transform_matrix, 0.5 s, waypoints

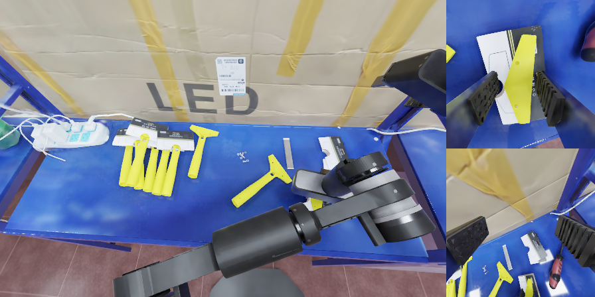R 588 -207 240, 69 -3 -73, -37 -88 -31, 79. L 425 -88 27, 16 -17 -97, -28 -95 12, 42. Camera 252 139 559, 51 5 -86, 3 -100 -3
right matrix: 0.630 -0.365 0.686 0.588 -0.475 -0.879 -0.032 -0.207 0.615 -0.305 -0.727 0.240; gripper: 0.079
left matrix: 0.946 -0.281 0.163 0.425 -0.253 -0.952 -0.170 -0.088 0.203 0.120 -0.972 0.027; gripper: 0.042

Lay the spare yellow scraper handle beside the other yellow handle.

right matrix: 0.629 -0.366 0.686 0.588 -0.475 -0.879 -0.033 -0.208 0.615 -0.305 -0.727 0.240; gripper: 0.080
left matrix: 0.946 -0.281 0.163 0.423 -0.253 -0.952 -0.174 -0.088 0.204 0.123 -0.971 0.061; gripper: 0.080
